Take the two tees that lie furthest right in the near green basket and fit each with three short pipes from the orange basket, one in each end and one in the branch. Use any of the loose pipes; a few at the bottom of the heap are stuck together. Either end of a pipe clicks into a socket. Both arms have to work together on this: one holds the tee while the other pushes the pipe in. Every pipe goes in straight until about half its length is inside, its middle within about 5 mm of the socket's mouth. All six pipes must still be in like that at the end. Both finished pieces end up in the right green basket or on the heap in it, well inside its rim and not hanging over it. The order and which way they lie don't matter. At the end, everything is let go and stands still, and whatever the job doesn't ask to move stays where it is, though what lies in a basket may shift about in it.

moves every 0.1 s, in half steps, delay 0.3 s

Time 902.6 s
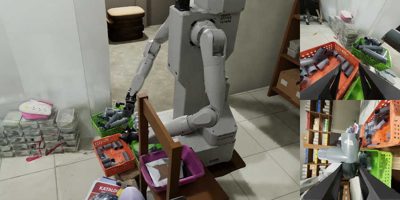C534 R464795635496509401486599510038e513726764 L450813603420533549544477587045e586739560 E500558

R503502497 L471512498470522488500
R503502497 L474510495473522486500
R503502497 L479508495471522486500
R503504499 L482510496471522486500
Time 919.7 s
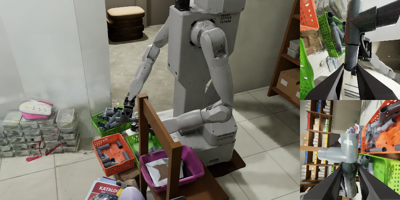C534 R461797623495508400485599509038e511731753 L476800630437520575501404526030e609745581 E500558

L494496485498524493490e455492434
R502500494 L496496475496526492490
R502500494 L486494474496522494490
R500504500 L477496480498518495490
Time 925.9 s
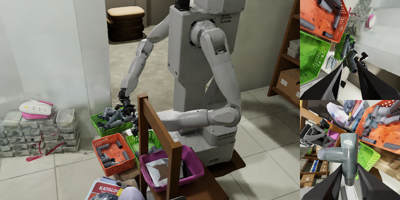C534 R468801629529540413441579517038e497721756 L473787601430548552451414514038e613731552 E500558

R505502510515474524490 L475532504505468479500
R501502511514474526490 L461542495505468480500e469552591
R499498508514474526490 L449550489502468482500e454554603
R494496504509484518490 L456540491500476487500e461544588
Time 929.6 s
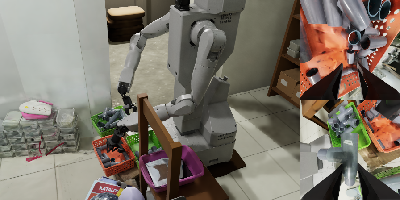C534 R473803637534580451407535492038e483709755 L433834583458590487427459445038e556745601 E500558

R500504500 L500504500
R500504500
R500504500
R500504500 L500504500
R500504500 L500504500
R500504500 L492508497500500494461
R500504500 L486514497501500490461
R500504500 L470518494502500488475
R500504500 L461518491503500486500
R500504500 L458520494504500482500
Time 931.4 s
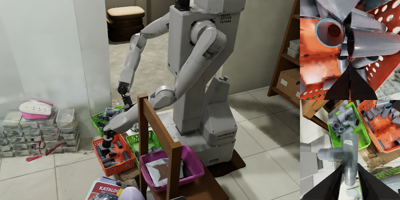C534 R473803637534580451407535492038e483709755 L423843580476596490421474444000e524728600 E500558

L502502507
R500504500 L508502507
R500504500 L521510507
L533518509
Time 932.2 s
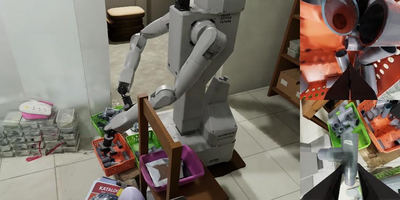C534 R473803637534580452407535492038e483709755 L424844585475597492421475444000e525729602 E500558

R500504500 L512500496
L515492494499500497540
R500504500 L513484492498500499540
L518484489498500499536
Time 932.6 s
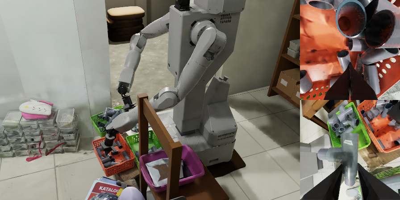C534 R473803637534580452407535492038e483709755 L426844586475597492421475444000e530732602 E500558

R500504500 L529488489498500499515
R500504500 L531494490
R499504502 L531500490
R500504500 L522504493
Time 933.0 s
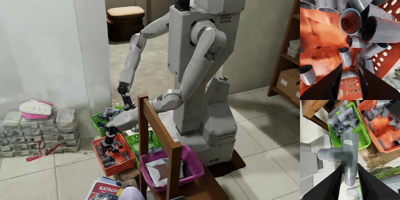C534 R473803637534580452407535492038e483709755 L427839586475597493421476444041e536736601 E500558

R500504500 L515508493
L506508494
L504506493
R500504500 L504506493
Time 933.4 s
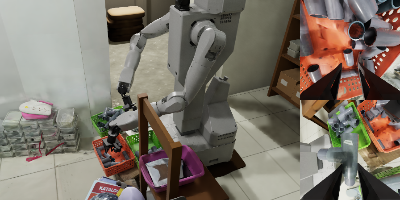C534 R473803637534580452407535492038e483709755 L431837586475597493421476444042e542739600 E500558

R500504500 L504506493
L502506494
R500504500 L503504499
hold
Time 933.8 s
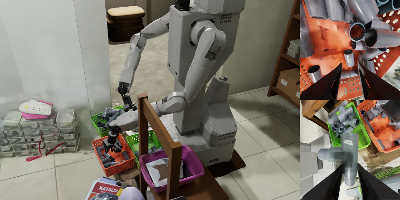C534 R473803637534580452407535492038e483709755 L431838586476597492421475444042e543739600 E500558

L502504501
R500504500 L502506501
L502506501
R500504500 L500504500
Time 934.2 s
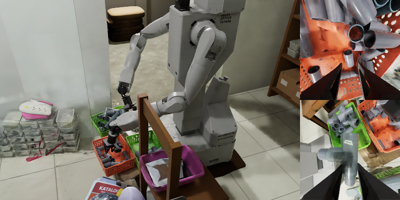C534 R473803637534580452407535492038e483709755 L431837585476597492421475444042e543739600 E500558

R500504500 L500504500
L500506500
R500504500 L500504500
hold
R500504500 L502506501501496503500
L506510500502490507500
L509516503505486510500
L513522506505484510500
L508524507504488508500
R500504500 L504524514504492506500
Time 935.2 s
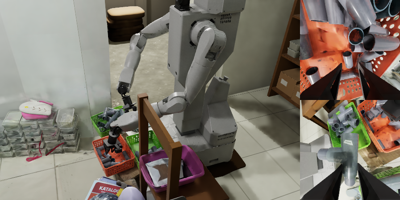C534 R473803637534580452407535492038e483709755 L432838583473596490424473441042e544740600 E500558

L495522513505496504500
L493522508
R500504500 L490522503
L483516500
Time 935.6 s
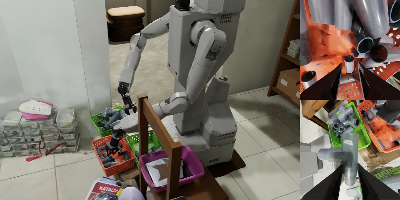C534 R473803637534580452407535492038e483709755 L434842583469594489430470435042e546741602 E500558

R500504500 L482512502
L482512502
R499504502 L487512500
R500504500 L488508498
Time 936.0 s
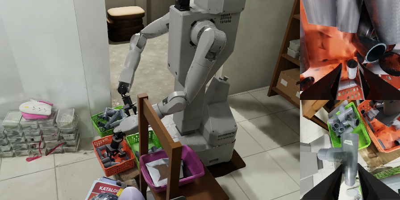C534 R473803637534580452407535492038e483709755 L434846583470595490430471434042e543740603 E500558

L492504499500498500460
L494502500500498500460
R501504503 L493500502499500502470
L493500502499500502470
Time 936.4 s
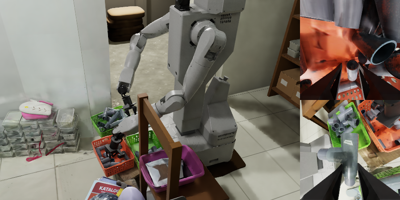C534 R473803637534580452407535492038e483709755 L432848583469595491430471435036e540738603 E500558

R500504500 L495500502502500501470
R501504498 L497492503
L499484504
R499504502 L501468503
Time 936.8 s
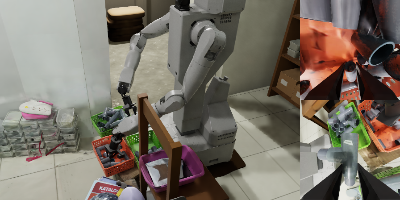C534 R473803637534580452407535492038e483709755 L432848583469594490431470435030e539738603 E500558

L509460503497502501490
R500504500 L520450492494506504490
R500504500 L527444484493510508490
L523460483494506506490
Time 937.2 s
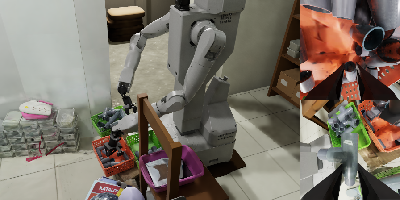C534 R473803637534580452407535492038e483709755 L431842585468594492431471434030e543740603 E500558

R500504500 L525462477493508508490
R500504500 L524450479490514509490
L522442480490516511490
L527446471489518513490
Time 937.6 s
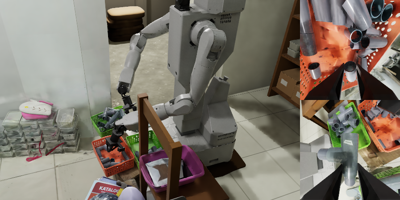C534 R473803637534580452407535492038e483709755 L434832583463592490429465439030e556744600 E500558

L527442471488520515490
L534450469487518513490
R500504500 L541452480487520514490
L546448488486522516490
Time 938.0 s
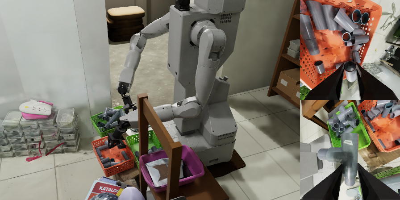C534 R473803637534580452407535492038e483709755 L436819580454588489426455449030e567747595 E500558

L546460497489520513490
R498506487 L552470501488518511490
R498508476 L558466509487520514490
R498506468 L557468513488520515490
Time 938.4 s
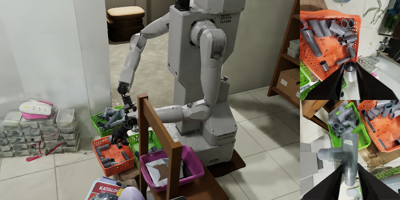C534 R473803637534580452407535492038e483709755 L443807577443582489426443464030e581748587 E500558

R500506464 L566480518490520511490
R498506468 L569482522487520513490
R498506470 L568480523487518513490
R497508467 L560488527490516509490
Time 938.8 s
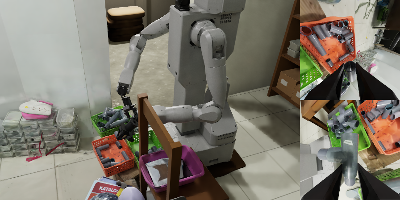C534 R473804633535580452407535492038e482710752 L452799579434574491428434478030e596746582 E500558

R498508470 L548494527494514506490
R500506470 L538494524494512506490
R501504479 L526496515496508505490
R499504489 L518498515497506503490
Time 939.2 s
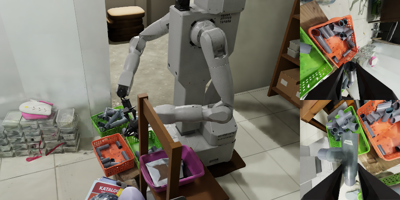C534 R472805628535581452407535492038e481712747 L463795583427568493432427491030e609744577 E500558

R499504496 L515502518497504503490
L513502517
L513504517499504502490
L509504510
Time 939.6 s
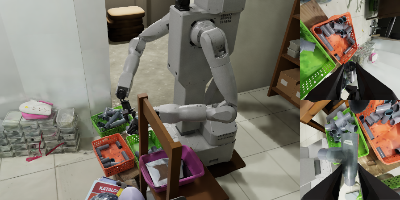C534 R471806625535581452407535492038e481713744 L467794587425566495434425497030e615742576 E500558

L505504510
L502506511
L501508515
L501506511
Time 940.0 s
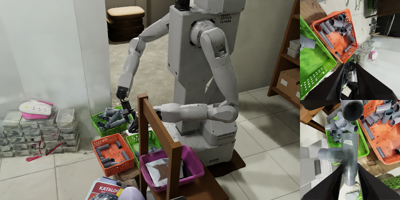C534 R471806625535581452407535492038e481713744 L469794589424565496435424498030e617741576 E500558

L501504504
L501504503
L501504503
L501504503
